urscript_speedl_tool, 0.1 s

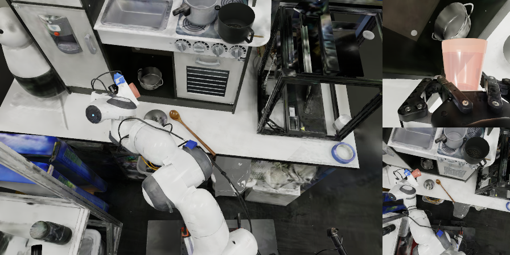R -311 1129 755, 13 69 71, 48 58 -66, 63. Camera 1296, 0 89 46, 100 0 0

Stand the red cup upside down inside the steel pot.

speedl(in_tool([0.048, -0.061, -0.009, 0.33, 0.09, 1.21]), a=5)
rq_move(102)
